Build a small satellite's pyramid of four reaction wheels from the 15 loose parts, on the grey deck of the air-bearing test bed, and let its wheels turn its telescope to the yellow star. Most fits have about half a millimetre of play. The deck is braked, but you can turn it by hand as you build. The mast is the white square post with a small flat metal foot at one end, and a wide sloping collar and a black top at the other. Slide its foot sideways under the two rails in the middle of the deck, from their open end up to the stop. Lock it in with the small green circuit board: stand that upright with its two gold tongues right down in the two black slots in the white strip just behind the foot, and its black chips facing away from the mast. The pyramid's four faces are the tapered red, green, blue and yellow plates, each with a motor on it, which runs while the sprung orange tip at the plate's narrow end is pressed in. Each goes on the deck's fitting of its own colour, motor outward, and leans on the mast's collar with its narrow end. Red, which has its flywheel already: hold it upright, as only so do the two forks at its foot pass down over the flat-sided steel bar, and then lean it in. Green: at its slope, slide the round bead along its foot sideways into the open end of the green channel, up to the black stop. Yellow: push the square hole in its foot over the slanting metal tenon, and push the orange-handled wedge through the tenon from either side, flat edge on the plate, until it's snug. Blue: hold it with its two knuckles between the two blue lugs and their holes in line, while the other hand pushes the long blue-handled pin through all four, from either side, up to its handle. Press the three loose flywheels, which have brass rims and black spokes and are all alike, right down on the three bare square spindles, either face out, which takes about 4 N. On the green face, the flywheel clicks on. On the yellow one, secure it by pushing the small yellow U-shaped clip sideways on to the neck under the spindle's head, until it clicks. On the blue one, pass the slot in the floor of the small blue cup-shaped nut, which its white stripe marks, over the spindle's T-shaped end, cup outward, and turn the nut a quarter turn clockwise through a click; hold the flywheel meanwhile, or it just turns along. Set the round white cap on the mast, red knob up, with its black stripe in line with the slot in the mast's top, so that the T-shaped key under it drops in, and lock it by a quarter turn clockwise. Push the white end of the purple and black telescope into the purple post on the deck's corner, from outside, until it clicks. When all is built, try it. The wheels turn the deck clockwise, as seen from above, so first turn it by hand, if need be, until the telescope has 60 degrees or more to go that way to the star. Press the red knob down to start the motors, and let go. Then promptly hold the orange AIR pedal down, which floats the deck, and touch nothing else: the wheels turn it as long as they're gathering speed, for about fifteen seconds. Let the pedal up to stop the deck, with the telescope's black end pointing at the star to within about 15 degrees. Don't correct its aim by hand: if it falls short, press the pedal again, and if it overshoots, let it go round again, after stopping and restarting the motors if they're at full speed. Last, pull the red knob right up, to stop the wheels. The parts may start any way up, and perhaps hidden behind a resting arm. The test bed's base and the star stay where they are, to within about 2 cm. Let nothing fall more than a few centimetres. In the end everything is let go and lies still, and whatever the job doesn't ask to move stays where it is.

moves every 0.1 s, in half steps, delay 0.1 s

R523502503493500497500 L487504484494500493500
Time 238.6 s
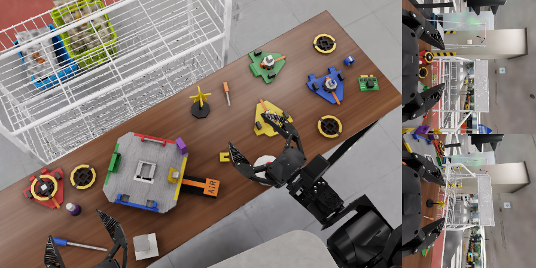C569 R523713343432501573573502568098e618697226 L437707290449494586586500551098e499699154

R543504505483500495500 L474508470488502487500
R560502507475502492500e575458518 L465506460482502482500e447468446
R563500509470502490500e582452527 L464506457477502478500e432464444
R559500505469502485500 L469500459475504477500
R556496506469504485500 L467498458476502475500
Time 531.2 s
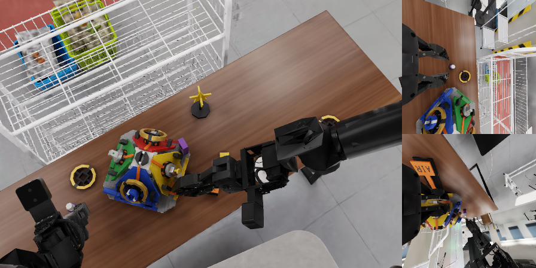C569 R487742308415552487447417516009e613660321 L427739295476587544587499549038e412650195

R501506520
R501504520
R500502522500500500491
R502502520
R504502521
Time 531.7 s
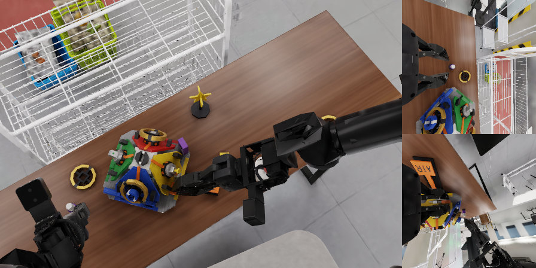C569 R487742308415551484447417516009e612659321 L427739295476587544587500549038e412650195

R504502521
R504502521
R504502521
R504502521
R502502520
R503502519
R503502519
R502502520
R503502519
R503502519
R503502519
R503502519
R502502520
R504500517500500500491
R505500515
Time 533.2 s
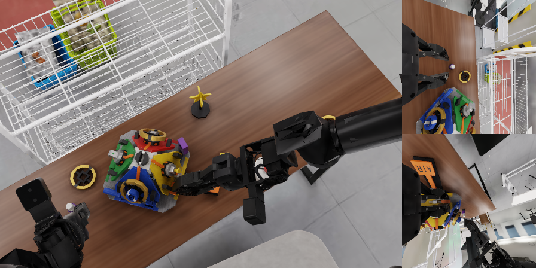C569 R487742308415550483447417516009e612659321 L427739295476587544587499549038e412650195

R503500514500498500491
R502500512498498499491
R502500512
R504500512
R502500512
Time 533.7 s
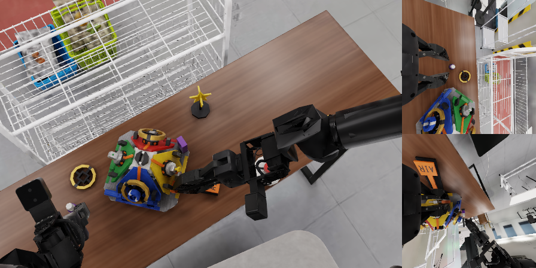C569 R487742309416550481447417516009e612659321 L427739295476587544587499549038e412650195

R501502513
R501502513
R501502513
R501502513
R501502513
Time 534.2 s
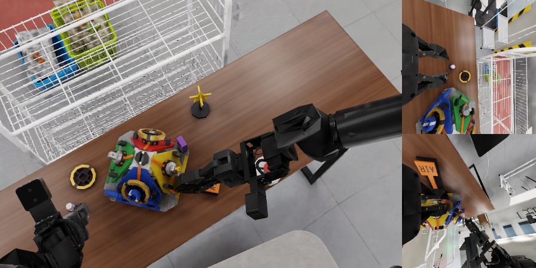C569 R487742309416550481447417516009e612659322 L427739295476587544587500549038e412650195

R501502513
R501502513
R501502513
R501502513
R501502513
R501502513
R501502513
R501502513
R501502513
R501502513
R501502513
R501502513
R501502513
R500502506
R499502502
R499502502503502499514
R501502503500502500507
R501500503500500500505
R500496494
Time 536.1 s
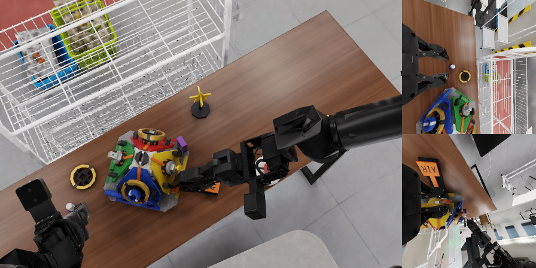C569 R487743311416551483447417516015e612659321 L427739295476587544587499549038e412650195

R501496492
R499498491
R500498494
R500498496
hold
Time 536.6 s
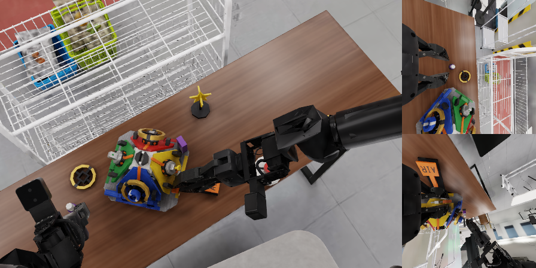C569 R487742310416551482447417515016e612659321 L427739295476587544587499549038e412650195

hold
hold
R498500499500500500484
R500500500500500500484
R500500500500500500490
R500500500500500500491
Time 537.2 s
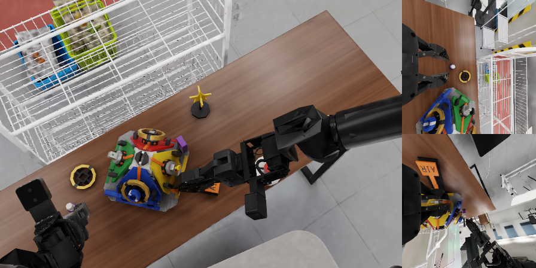C569 R487742310416551482447417515009e612659321 L427739295476587544587500549038e412650195

R500500500500500500491
R500500500500500500491
hold
R501500503
R502500505
R501502507
R501502509
R502502512
R503502510
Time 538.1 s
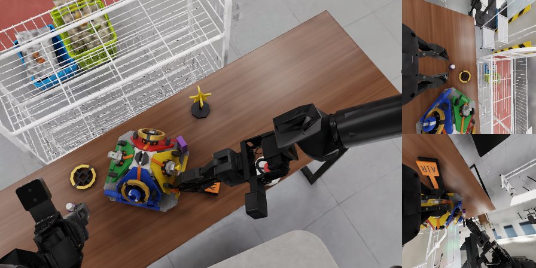C569 R487742310416550481447417515009e612659321 L427739295476587544587499549038e412650195

R501502509
R501502509
R501502509
R501502509
R501500507
R501500507
R501500507
R501500507
R501500507
R500500504
R500500504
R500500504
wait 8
R500500504
R501500507
R501500509
R501500509
R501500509
R501500509
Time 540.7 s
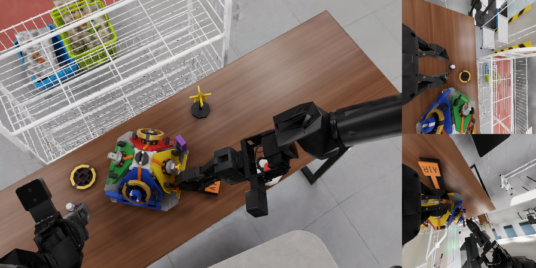C569 R488742311416550481447417515009e612659322 L427739295476587544587499549038e412650195

R501500509
R500500506
R500500506
R500500506
R500500506
R500500506
R500500506
R500500506
R500500506
R500500506
R500500506
R500500504 L494518510500506500500
R499500502 L489534521499510502500
R499502502502502501514 L484538517499506502500
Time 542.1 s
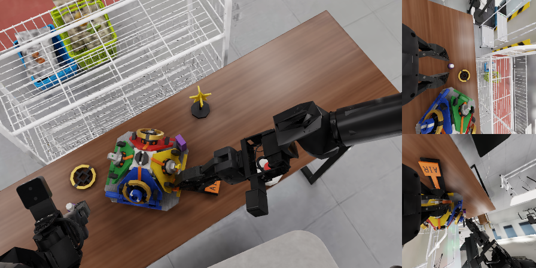C569 R488742311416551481447417515009e612658322 L427741297477587545589499546038e412650196

R499500502500502500507 L488534513
R508494501 L490528509
R516484487 L494522508
R530474491 L496512505500500500462
R539468490498496499500 L497506501500500500463
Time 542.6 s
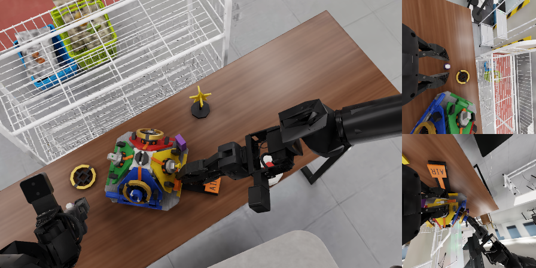C569 R491741315415551485447417516016e615657320 L425747300478586545590500544034e412652200

R547458511496508494500 L500476500500500500471
R551450523491518490500 L500448500500500500486
R540454525490520492500 L498426504502500501486
R527464518490518494500 L498422504502502501486
R521472513492516494500 L499426502
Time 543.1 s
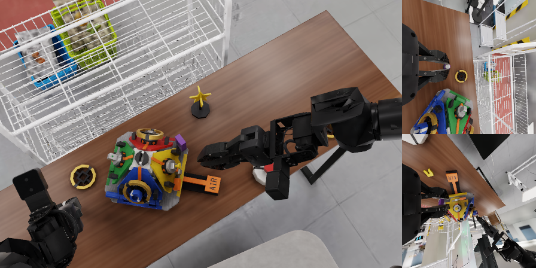C569 R503732324418557495444422528016e628649315 L425738300478587545590500544015e412649198

R518474514493516495500 L498426504
R517476511492516494500 L498426504
R515478511492516494500 L498426504
R517474518492522494500 L497428503
R521472524490526494500 L499430502
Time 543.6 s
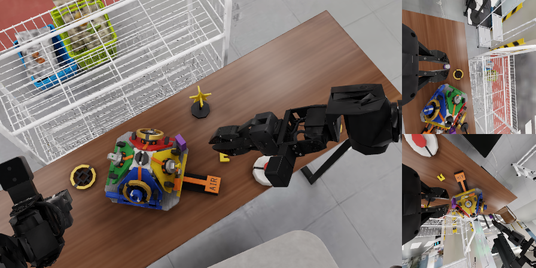C569 R510727334423563508446428544016e634645310 L425720300479587545590500544015e411643196

R521468528492528494500 L497456503
R520468530493528495500 L497484503
R520468530493528497500
R520468534492528499500
R517470533494524500500
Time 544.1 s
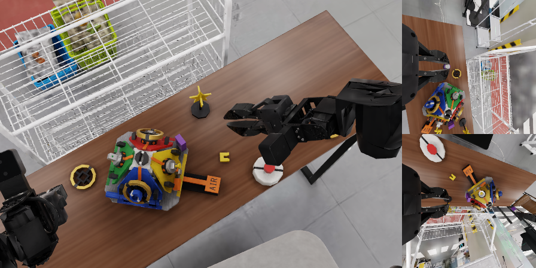C569 R518721346432569526459435564016e638642306 L425713301478586545590500543015e411640195

R513472527496518500500
R508478518497512501500
R503484510499508502500
R498488504499506502500
R497490501
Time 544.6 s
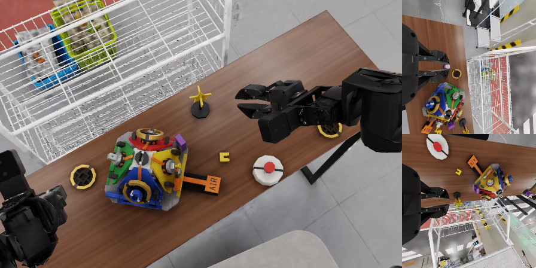C569 R524716356438570535470438572016e639640305 L424713300478586545590500544015e411640195

R496490500499500502500
R497492501497502501500
R496492498
R496494500499500502500
R496496498
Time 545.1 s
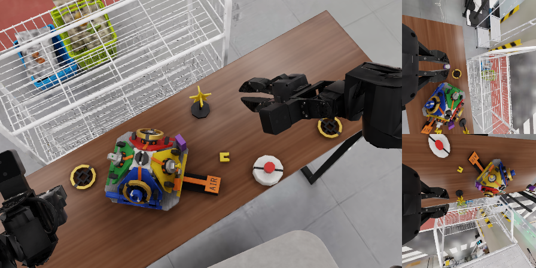C569 R526714359440571538474438574016e640640305 L424713300478586545590500544015e411640195

R493496495
R490496492
R489498489
R488498487
R488500487
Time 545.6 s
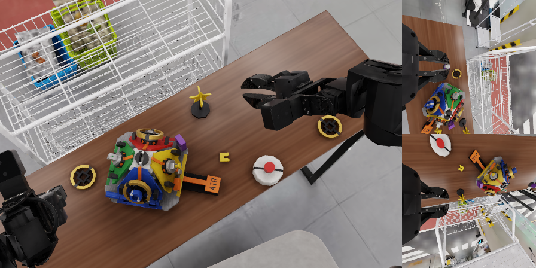C569 R527713361440571538475438574016e640639305 L424713300478586545590500544015e411640195

R488500487
R489500485
R492500488
R495502491
R496502494
R497502497
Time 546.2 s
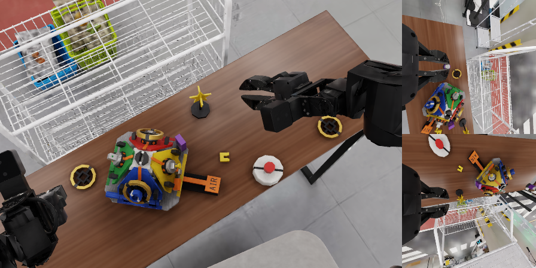C569 R526713359439570537474438574016e640639305 L424713300478586545590500544015e411640195

hold
hold
hold
R502480486 L515484506504498495490
R502462473498500504500 L529468514507496492490
R483452463497496512519 L537466522512496487490
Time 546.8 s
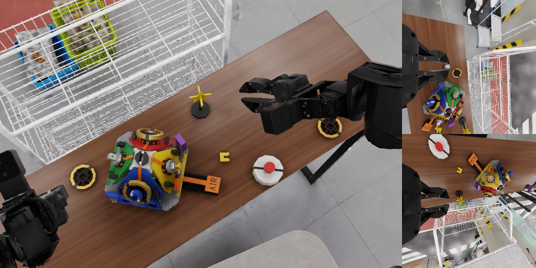C569 R526712357439570536474439574016e640639304 L426712301480586546589497545015e411640195

R467456458498494516519 L542474524516496483490
R462460456498492516515 L540482519516496483490
R457468457497490518507 L539486516514498482490
R452472459495490522500 L541488517515498480490
R451480456493490521500 L538488518515496480490
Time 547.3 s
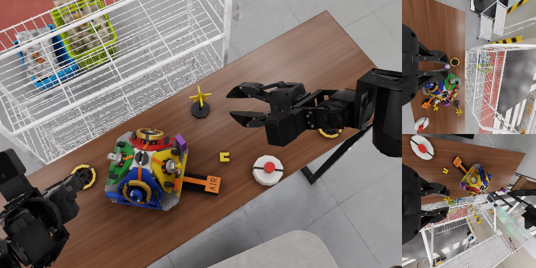C569 R516702346427561530478437575034e642638302 L436706306490582556586479546016e411641192

R448484457492490520500 L537490515515496480490
R447484456492488520500 L535490514515496480490
R446486458493488521500 L533492514515496480490
R445488460494490519500 L535492514513498479490
R443492459493492517500 L535492514514498477490
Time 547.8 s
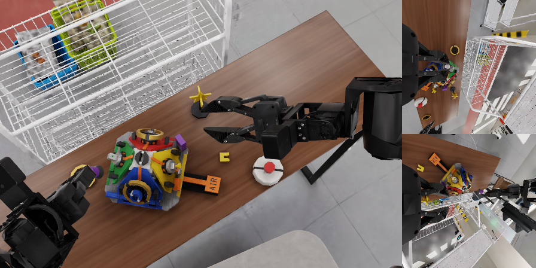C569 R502696334414547518482438576034e639640305 L444704310502575566579458545016e411643188

R446490463494492515500 L533492516513498479490
R449498472496494509500 L537492515512498475490
R447502482497496507500 L545490521516498467490
R468502489 L547490522516498466490
R490502498 L548492520514498467490
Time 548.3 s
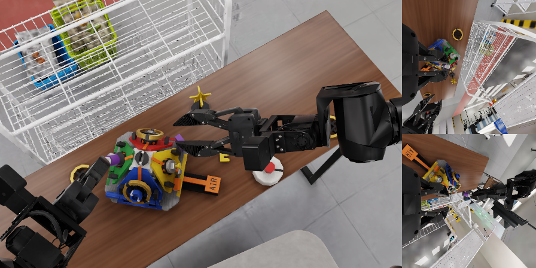C569 R489695327408538511484439578034e631643313 L454701315518563576565435539016e412645187

L552492521514498467490
L556490523514500467490
L552494521510502470490
L541496521507502477490
L529496518505500483490
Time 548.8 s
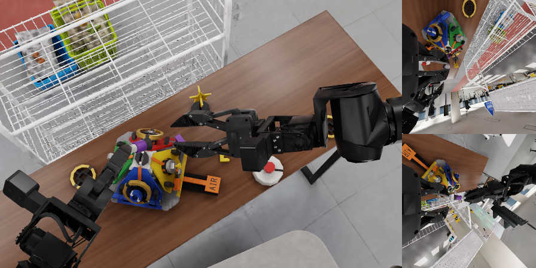C569 R488696327408538511484439578034e630644314 L467698320533546582543415531016e412649189

L523496514503500486490
L517498511504500491490
L514498514503500493490
L514498512
L511498511502500496490
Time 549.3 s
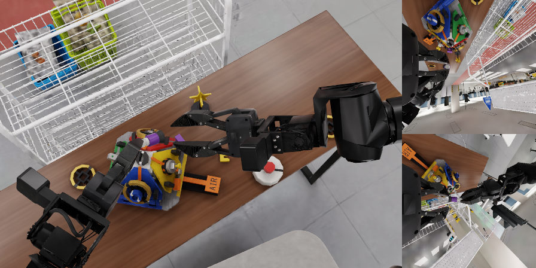C569 R488695327408538511484439578034e630644314 L473697323538541583535411528016e412652193

L511498511502500494490
L511498511502500494490
L509498510
L505498509
L500498504
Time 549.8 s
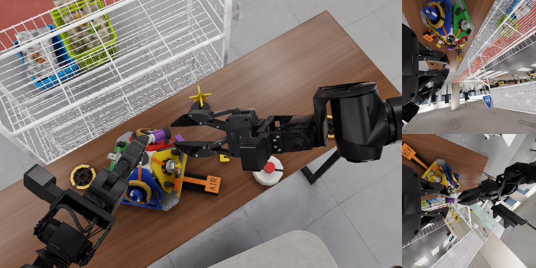C569 R488695327408538511485439578034e630644314 L476697325540539583532409527016e412653195

hold
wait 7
R487506501497498501500
R476510501495496502500
R476514501495496502500
R487510501
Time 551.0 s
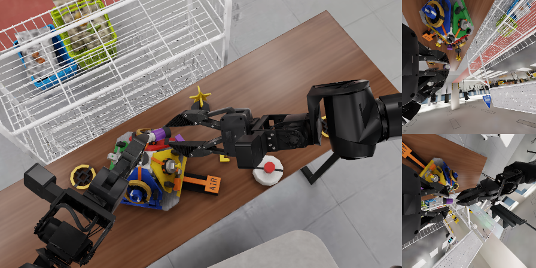C569 R485696327407537509484440579034e628645315 L476697326539539583532409527016e412653196

R489510500
R487508501
R487508501
R493504501
R493504501
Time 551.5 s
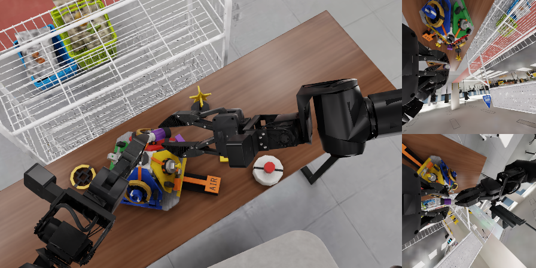C569 R482698327407537508484441579034e624647318 L476697326539539583532409527016e412653196

R488506502
R488506502
R496504500499500502473
R499502502499500502473
R502504501498500499479
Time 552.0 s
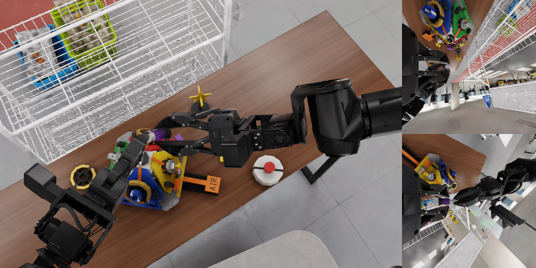C569 R480699327407536508484441579025e622647319 L476697326539539583532409527016e412653196

R502504501499500497487
R502504501501500498487
R502502501501500498487
hold
hold
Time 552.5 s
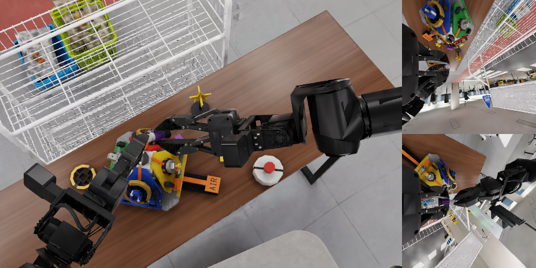C569 R480699327407536508484441579021e622647319 L476697326539539583532409527015e412653196

hold
hold
L500500500501500498514
L500500500501500498512
L500498500500500500510
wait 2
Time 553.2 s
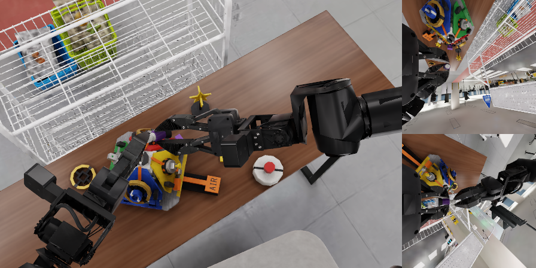C569 R480699327407537508483441579021e622647319 L476697326539538583532409527025e412653195

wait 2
L496496490
L491492481
L487486473
L489484469
L491488479
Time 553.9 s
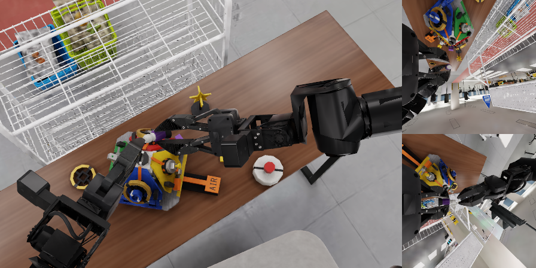C569 R480699327407537508483441579021e622647319 L473696321539539583532409527025e412651191

L494490482
L494490482
L493490484
L496492488
L496492488
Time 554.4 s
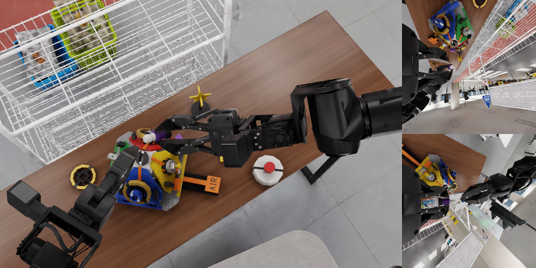C569 R480699327407537508483441579021e622647319 L471693317539539583532409527025e413649185

L496494488
L495494487
L497494490
L500496496
hold
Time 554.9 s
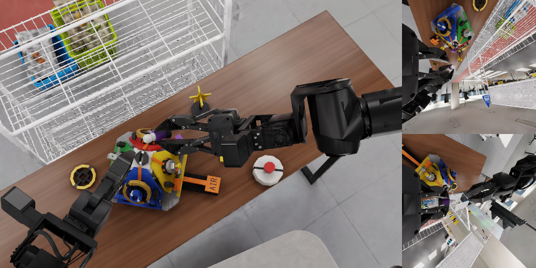C569 R480699327407537508483441579021e622647319 L470692314539539584532409527025e413648181

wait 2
R512512513498498495490 L483502489500502504500
R524522525496496490490 L465506475501504509500
R531536534491496481490 L444528484501508520540
R532546533489492474490 L442546494499512528540
R520528525494496482490 L461534501499506519540
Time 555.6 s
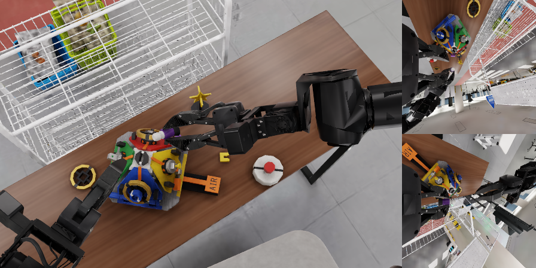C569 R485705331412547502474448581021e623646318 L464695310540542581543413524043e414646178

R516526524494496482490 L469532502499508519534
R521540517489490474490 L465544501499516530522
R523544529487492469490 L455548505499518534513
R521540528487492469490 L458546507500518532505
R521540528490490468490 L462544508500518532500
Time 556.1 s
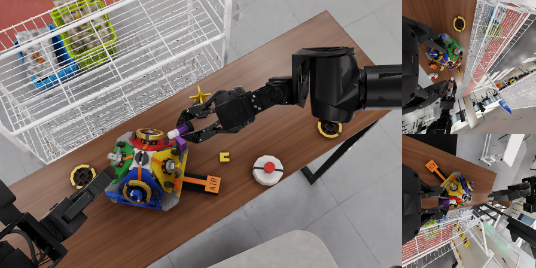C569 R491716336425566490458464583021e619645321 L455706311539552576566427517086e413646182

R521542528490492468490 L465544507498520532500
R522546526490492468490 L467542508499522530500
R522550526490492468490 L465542507499522530500
R522556526490492468490 L467542506499522530500
R520560525489494469490 L468540509499522530500
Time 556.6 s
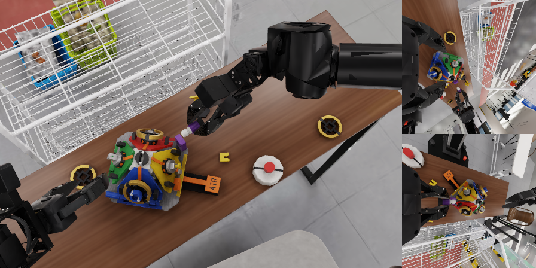C569 R498728342449583477444488582021e607644326 L447717312537564568586449502086e412647190

R507560514492496477490 L469542507497524529500
R497556503495498485490 L469542507498524527500
R498534495497498492490 L467542508498524527500
R500512496 L467544506496526526500
L468544509496526524500
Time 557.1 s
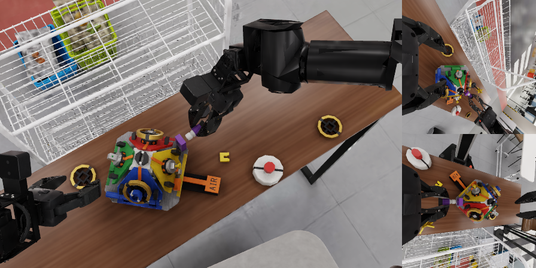C569 R499739345462588472440500580021e595647329 L439727313533574559594473481086e411647199

L467546508496526524500
L467552506496528524500
L467554508496528524500
L468552509496524520500
L475544509497520514500
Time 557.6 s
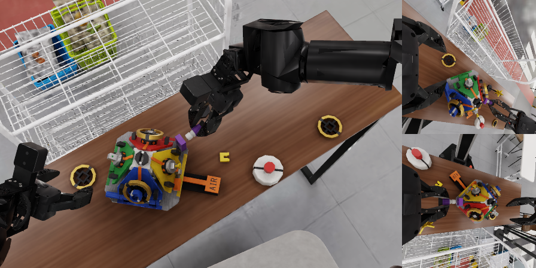C569 R499739345462588472440500580021e595647329 L431739315530582548590493457086e413648209

L477536508497514512500
L483530504499510508500
L490526503498506504500
L492524503498504504500
L494520504
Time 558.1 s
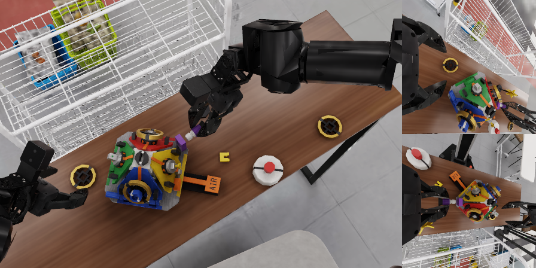C569 R499739345462588471440500580021e595647329 L427747317528585544585499448086e414649215

L495518502499504502500
L495518502498504504500
L497518503
L497516503499504502500
L496512500
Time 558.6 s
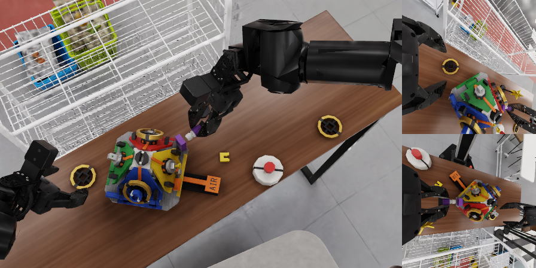C569 R499739345462588471440500580021e595647329 L426750318528586543583500445086e415651217

L497506501
L500504500
L500504500
L500504500
hold
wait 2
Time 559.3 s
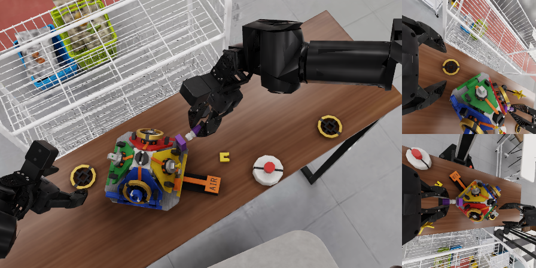C569 R499739345462588471440500580021e595647329 L426751319528586542583501444086e415651218

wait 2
R496502498
R493502497
R491500496
R490500498
R488498497
R489498495
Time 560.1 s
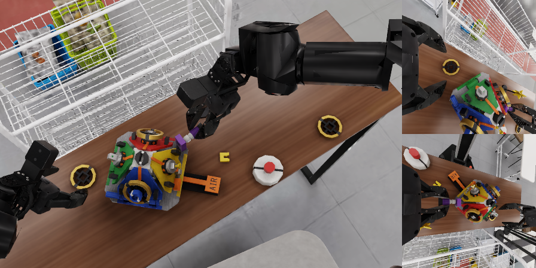C569 R498740343463588471440501580021e594647329 L426751318528586542583501444086e415651218

R490498498
R491498496
R493498497
R493498497
R493498497
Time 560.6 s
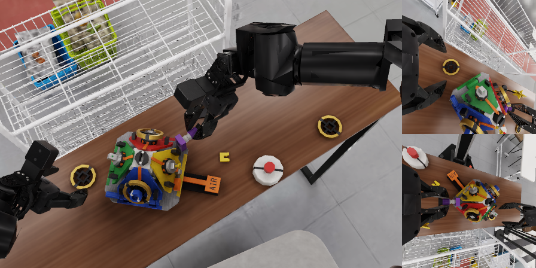C569 R497740343463588472441501580021e593647329 L426751318528586542583501444086e415651218

R493498495
R493498495
R493498495
R493498495
R493498495
R493498495
R493498495
R493498495
R493498495
R493498495
R496498498495500507490
R499500502494500510490
R503500503495500507490
R504498506
R498498504
R496500505
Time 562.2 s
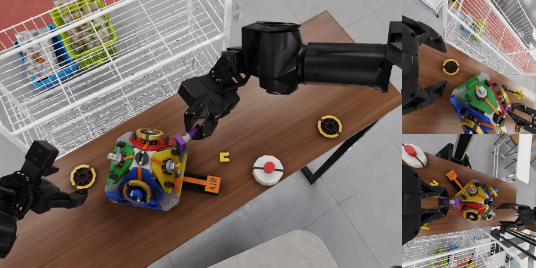C569 R496739343459586469440500580021e594649329 L426751318528586542583501444086e415651218

R497502503
hold
R500502500
R501502498
R502500496
R502500496
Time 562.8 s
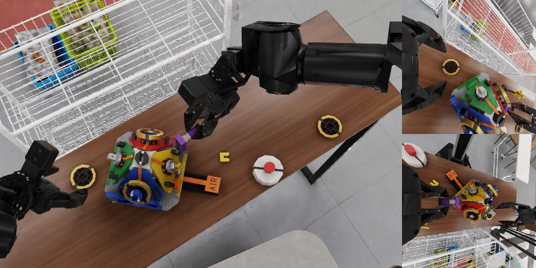C569 R496740343459586469440500580021e594649329 L426751318528586542583501444086e415651218

R501498498
R501496498
R500498500
R497498501
R496500500
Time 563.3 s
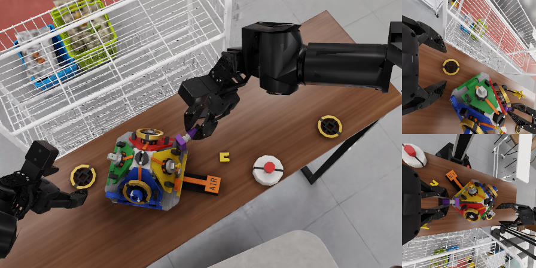C569 R496739343459586469440500580021e594649329 L426751318528586542583501444086e415651218

R494500498
hold
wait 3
R494500498
R493502495497500501490
R495502496497502503490
